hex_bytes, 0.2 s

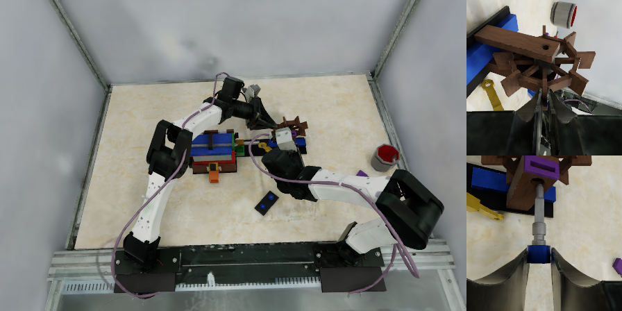R 164 859 491, 19 46 87, 92 -39 1, 24. L 106 841 615, 93 38 0, 38 -93 2, 5. Camera 963, -3 86 51, 100 4 0

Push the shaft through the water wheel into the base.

8057FF7FE7FD808801DA1800800800800800800FFF
